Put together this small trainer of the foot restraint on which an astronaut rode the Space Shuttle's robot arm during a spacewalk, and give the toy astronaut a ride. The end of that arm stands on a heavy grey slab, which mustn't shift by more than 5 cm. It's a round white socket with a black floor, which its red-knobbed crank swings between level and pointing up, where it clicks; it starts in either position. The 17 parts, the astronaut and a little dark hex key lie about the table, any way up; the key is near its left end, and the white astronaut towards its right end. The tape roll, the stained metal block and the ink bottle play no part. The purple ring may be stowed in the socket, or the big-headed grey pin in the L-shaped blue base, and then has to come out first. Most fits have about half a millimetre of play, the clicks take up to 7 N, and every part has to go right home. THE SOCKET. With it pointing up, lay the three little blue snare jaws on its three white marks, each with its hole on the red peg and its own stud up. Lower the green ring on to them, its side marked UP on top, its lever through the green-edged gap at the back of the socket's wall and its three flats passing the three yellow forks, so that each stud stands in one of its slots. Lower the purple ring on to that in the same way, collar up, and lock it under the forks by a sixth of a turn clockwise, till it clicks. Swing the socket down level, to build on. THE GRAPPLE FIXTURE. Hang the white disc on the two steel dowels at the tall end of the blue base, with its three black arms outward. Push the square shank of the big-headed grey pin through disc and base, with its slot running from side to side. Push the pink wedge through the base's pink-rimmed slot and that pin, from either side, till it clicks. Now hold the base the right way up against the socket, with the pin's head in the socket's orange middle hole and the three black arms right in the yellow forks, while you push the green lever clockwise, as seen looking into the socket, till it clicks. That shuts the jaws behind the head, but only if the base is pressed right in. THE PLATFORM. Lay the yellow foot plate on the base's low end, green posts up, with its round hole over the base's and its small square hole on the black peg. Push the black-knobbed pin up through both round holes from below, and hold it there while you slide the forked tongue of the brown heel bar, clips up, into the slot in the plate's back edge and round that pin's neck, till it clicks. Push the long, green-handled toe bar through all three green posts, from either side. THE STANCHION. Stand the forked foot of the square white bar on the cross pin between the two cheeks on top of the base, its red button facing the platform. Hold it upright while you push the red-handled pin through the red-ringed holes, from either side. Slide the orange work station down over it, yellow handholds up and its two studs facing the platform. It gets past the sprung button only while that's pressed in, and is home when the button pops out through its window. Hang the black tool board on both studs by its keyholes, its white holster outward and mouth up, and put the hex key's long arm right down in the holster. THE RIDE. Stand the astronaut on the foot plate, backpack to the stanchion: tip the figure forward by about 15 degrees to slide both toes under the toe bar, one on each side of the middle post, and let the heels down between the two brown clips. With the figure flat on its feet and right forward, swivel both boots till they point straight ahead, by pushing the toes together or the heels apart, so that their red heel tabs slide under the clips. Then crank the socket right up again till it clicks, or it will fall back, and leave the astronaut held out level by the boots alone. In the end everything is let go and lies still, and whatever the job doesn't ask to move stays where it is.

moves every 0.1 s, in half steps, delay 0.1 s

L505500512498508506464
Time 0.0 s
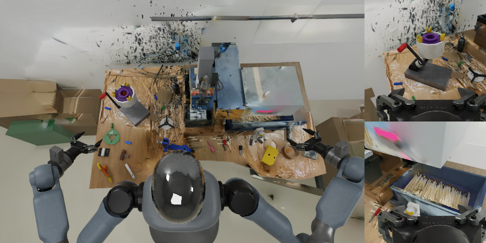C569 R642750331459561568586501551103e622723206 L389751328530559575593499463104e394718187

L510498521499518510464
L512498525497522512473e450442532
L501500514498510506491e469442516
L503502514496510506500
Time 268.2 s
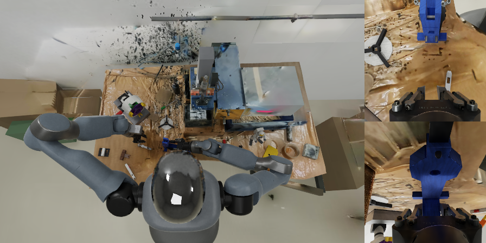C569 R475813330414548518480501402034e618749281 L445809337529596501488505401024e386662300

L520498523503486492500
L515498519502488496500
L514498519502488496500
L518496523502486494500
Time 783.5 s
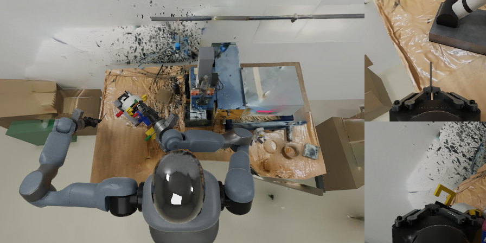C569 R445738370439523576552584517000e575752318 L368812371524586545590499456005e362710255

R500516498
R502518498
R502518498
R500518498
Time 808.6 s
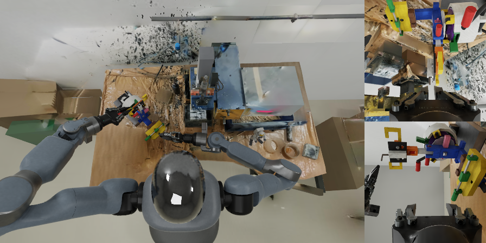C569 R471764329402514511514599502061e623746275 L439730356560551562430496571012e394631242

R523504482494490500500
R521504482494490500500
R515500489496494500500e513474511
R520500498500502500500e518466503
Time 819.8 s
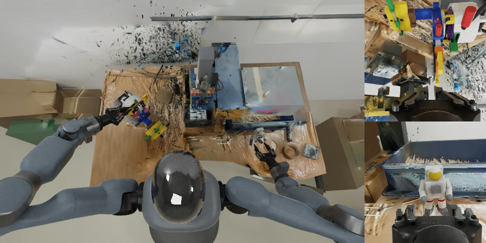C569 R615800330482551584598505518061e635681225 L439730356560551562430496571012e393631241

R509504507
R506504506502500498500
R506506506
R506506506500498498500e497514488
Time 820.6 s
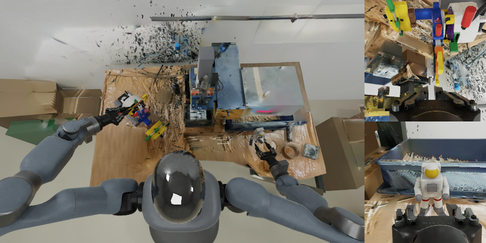C569 R618802332483551584598501519061e635686223 L439730356560551562430496571012e393631241

R504506506500500498500
R505506508e497514490
R502504506500500498500e495514484
R506498502
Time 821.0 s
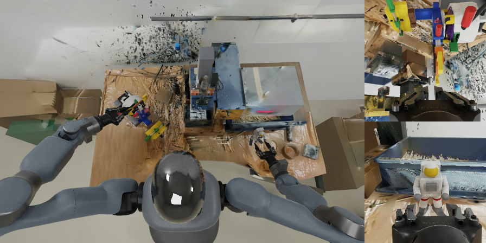C569 R618803334483551584598500519061e635687223 L439730356560551562430496571012e393631241

R504500500
hold
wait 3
R495508514
R492514527498500498500
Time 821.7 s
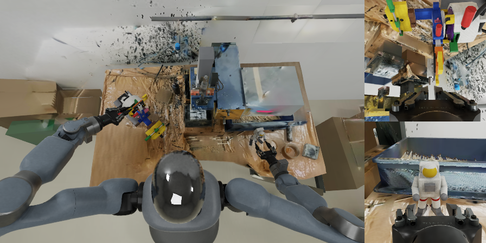C569 R619803334484551584598500519061e635688223 L439730356560551562430496571012e393631241

R492510523
R495508518
R497510518
R495510518
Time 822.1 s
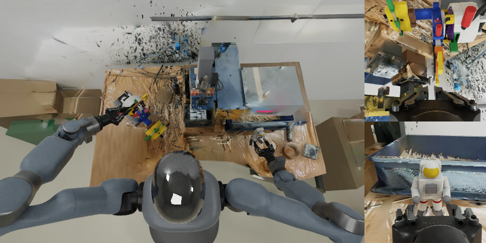C569 R617806339484552584598499519061e637690228 L439730356560551562430496571012e393631241

R497508514
R497506510e500512500
R499504510e500512498
R501504510
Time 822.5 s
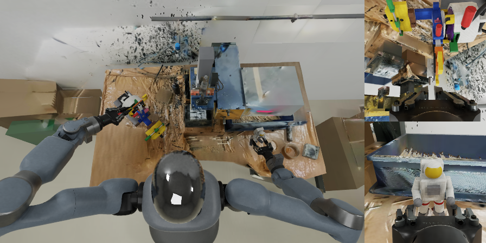C569 R616807341484552584598499519061e638692230 L439730356560551562430496571012e393631241

R499506510
R498502506
R498502504
R500502506
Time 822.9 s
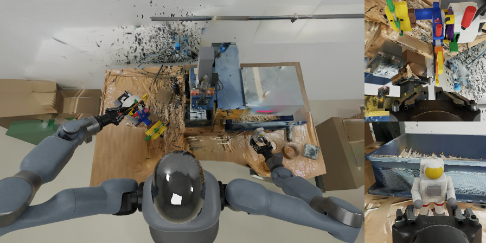C569 R616808342484552584598499519061e638693232 L439730356560551562430496571012e393631241

R500502504
hold
hold
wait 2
R500500502500500500471
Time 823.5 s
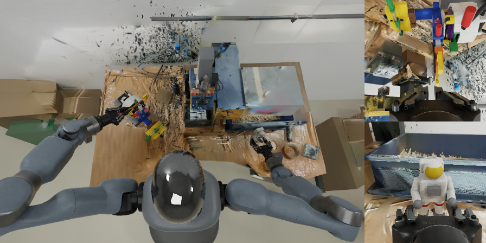C569 R616809343484552584598499519061e638693232 L439730356560551562430496571012e393631241

R500500500500500500471
R498500500500500500479
R500500500500500500480
R498500500500500500480
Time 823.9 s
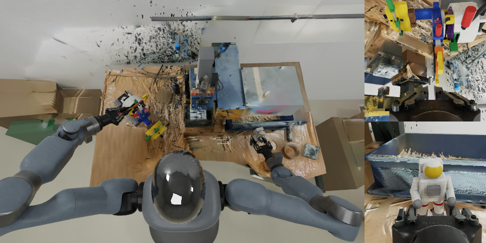C569 R616809343484552584598499519052e638693233 L439730356560551562430496571012e393631241

R498500500500498500480
hold
hold
hold
hold
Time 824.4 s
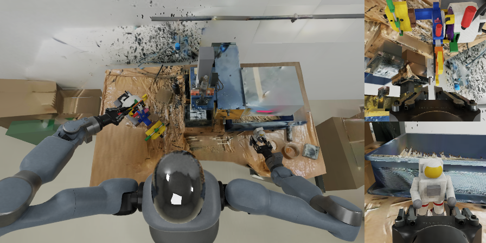C569 R616809343484552584598499519052e638693231 L439730356560551562430496571012e393631241

R480466498500496502490 L495472535504486496540
R460434495500490502490 L487442569510472493540
R458444495502490502490 L492450557510478495533
R464476497502492502490 L498472528506488498515
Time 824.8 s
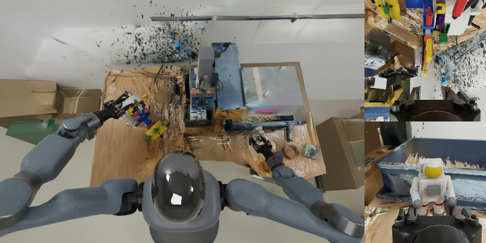C569 R612802342480552583597500524052e636691225 L437723364553547571422496562046e394631241

R467494494500494502490 L499482518502492498505
R467494494500494502490 L498480520502492498500
R467494494502494502490 L496478522504490500500
R469494494502492502490 L494480523504490500500
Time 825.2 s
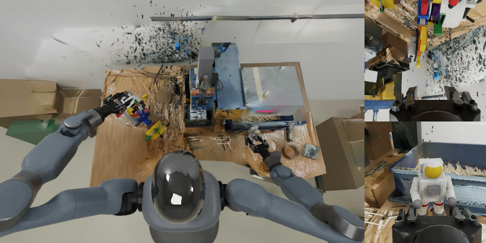C569 R604799342475551582596500529052e636691224 L436719370548544576417496555055e394631240

R469496492500492502490 L498480520504492498500
R478496496 L499486514502494498500
R476496498500496500490e503492510 L499488514502494498500
R472496496500494500490e503492512 L497486516502492498500
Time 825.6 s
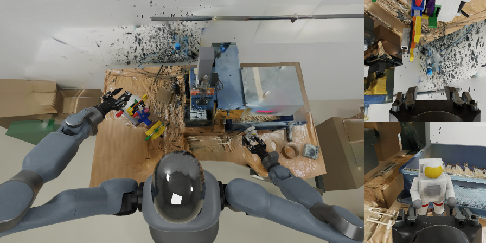C569 R600799341472551581595501532052e636690224 L435716373545542579414496551055e395630240

R465494495500492502490 L495486516502490498500
R467494494500492502490 L497486516502490498500
R468494496502492502490 L497486516502490498500
R468494496502492502490 L497486518502492498500
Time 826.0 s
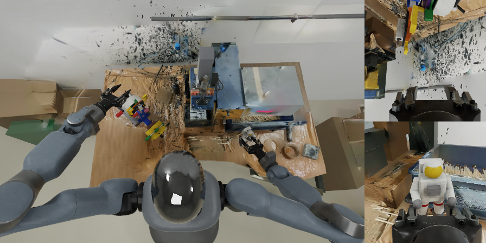C569 R594798340467550580593501538052e636689225 L434712377539539583410497544055e395630240

R467494494500492502490 L497488518502492498500
R475496494 L497490512502494500500
R476496496500494502490 L497490510502494500500e510492505
R471496494500494502490 L495488514502490498500
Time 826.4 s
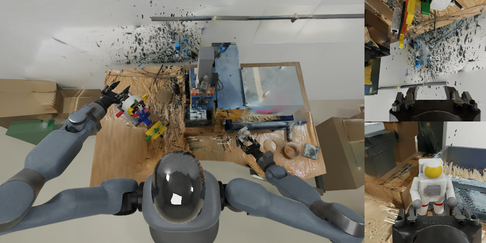C569 R589797339464550579591501541052e636690226 L434710379536538585408497540055e395630241

R465494495500492502490 L497488516500490496500
R465494495500492502490 L499488514500492496500
R467494494500492500490 L495488514502492498500
R467494494502492500490 L493488517502490498500
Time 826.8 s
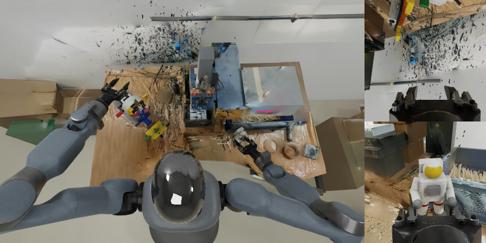C569 R583796338459550576588502547052e637690227 L433707383530536588405500532055e397629242

R468494496502494502490 L495486516502490498500
R476496496 L499490510502494500500
R476496496500494502490 L499494508500494498500
R471496494500492502490 L497492510500492496500
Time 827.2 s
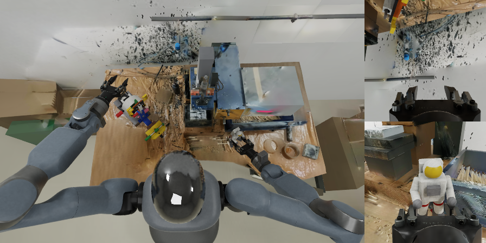C569 R578795338456549575587502549052e637690228 L432705385526535590404501527055e397628243

R469496494500492502490 L497490512500490498500
R467494494500492502490 L497490512502490498500
R467494494500492502490 L499490512502492498500
R467494494500492502490e503494518 L499492512500492496500
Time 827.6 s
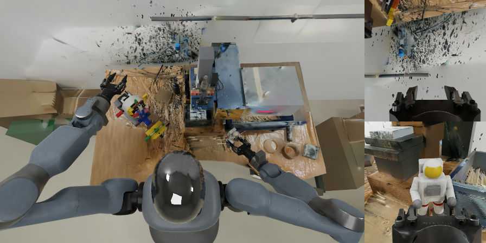C569 R573795337452548573584502554052e638690230 L431702388520533592402503521055e398627244

R467494494500492500490e503494518 L497490512500490496500
R475494494 L497492510500492498500
R475494494500496502490 L499494508500494498500
R471496494500494502490 L497492510500492498500
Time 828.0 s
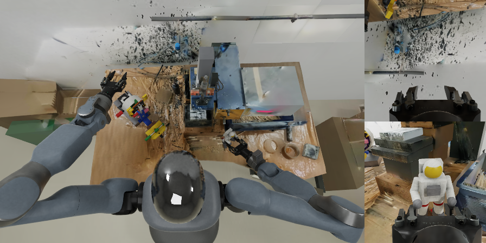C569 R567794336448548571581502558052e638690233 L430701390515533593401506514055e399627245

R467496494500492502490 L495490510500490498500
R467494494500492502490 L497490510500492496500
R467494494500492502490 L497492512500492496500
R467494494502492502490 L495492512500490498500
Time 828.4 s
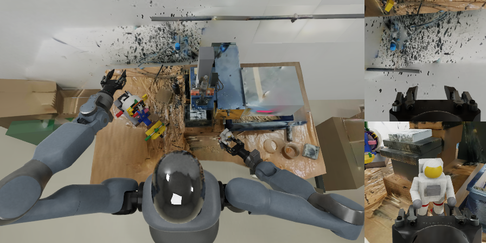C569 R561793335444548568578503562052e639690235 L429699392510533594401508507055e399626247

R467492494502492502490 L497492510502490498500
R476494496 L499492508502494498500
R476496496500496500490 L498498506498494496500
R471496494500494500490 L496496506498492496500
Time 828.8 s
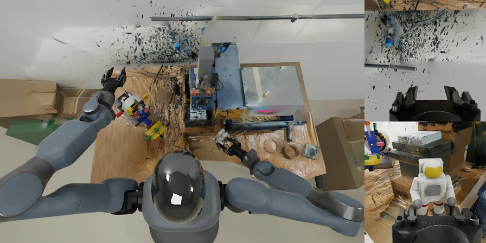C569 R556792335442547566576502565052e639691237 L428698393505533594401511502055e400625249

R465492495500492502490 L499494508500492496500
R467492494500492502490 L499494508500490496500
R468492496500492502490 L497494508500490496500
R468492496502492502490 L499494508500492496500
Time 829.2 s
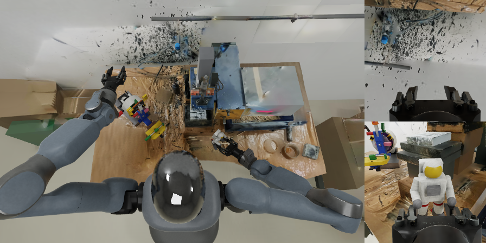C569 R551792334438547563573503569052e640692239 L428697394500533594401513496055e401625250

R468492496502492502490 L497494508498492496500
R476494496 L498494506498494498500
R476494496500496502490 L498496506500494498500
R471494494500494502490 L498500504498492496500
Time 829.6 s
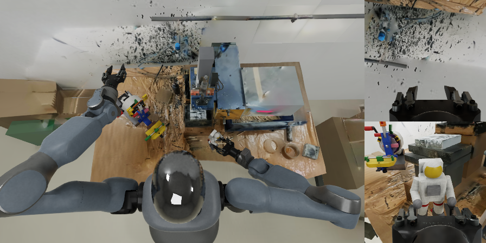C569 R545791333435546561569503572052e640693242 L427696395496534594402516490055e402624252

R467492494500492502490 L498500504498490496500
R468492496500492502490 L500496506498490496500
R468492496502492502490 L500498504498492496500
R468492496502492500490 L500496506498492496500
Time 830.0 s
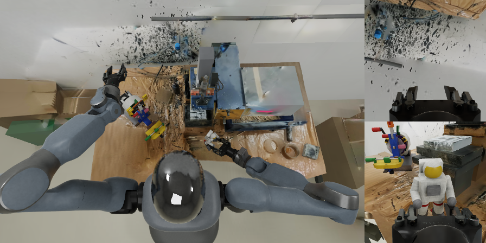C569 R539790332431545557565503576052e641694246 L427696396491536593403519483055e404623253

R469492494500492500490 L498498506498492496500
R476492498 L500496504500494498500
R476492498502494502490 L498500502500494498500
R472492496502494502490 L500502502498492496500
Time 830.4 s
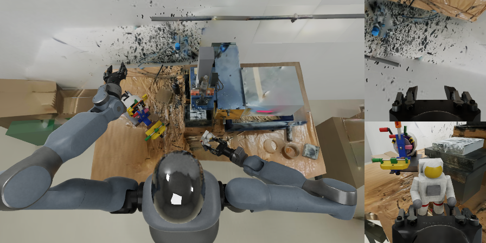C569 R535789331429545554562503578052e641695249 L427695396487537592405521478055e405623255

R469492494500492502490 L502504502496492494500
R467492494500492502490 L502500502496492494500
R470492496502494502490 L500502502496492496500
R468492496502492502490 L502500502498492496500
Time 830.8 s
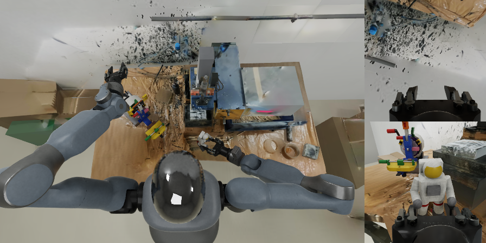C569 R528788331426544551558503581052e641696253 L427696396483541589407524471055e406622256

R467492494500492502490 L502502502498492496500
R478494496 L502500502498494496500
R478492496500496502490 L502502500498494496500
R474494496500494502490 L502504498496494496500
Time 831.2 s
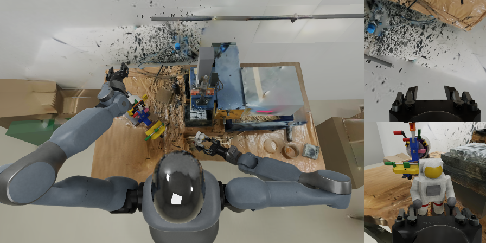C569 R523787330424544548555503584052e641697258 L427697396479543588410526466055e408621258

R468492496500492502490 L504506498496494496500
R470492496500492502490 L504504500496492496500
R468492496502492502490 L504506500496492494500
R469492494502492500490 L504504500496494494500
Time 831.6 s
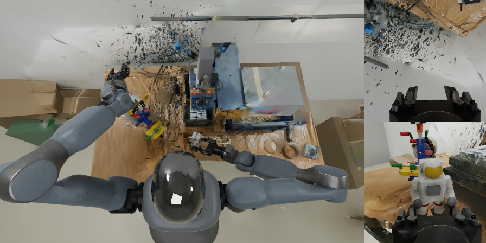C569 R518787329421543544550503586052e641699262 L428698395477547585412527461055e409621259

R471492494500494500490e497512514 L502504498496494496500
R476492498500496502490 L502502500496494496500
R477496494500494502490 L504504500496494496500
R480496496 L504504498498496498500
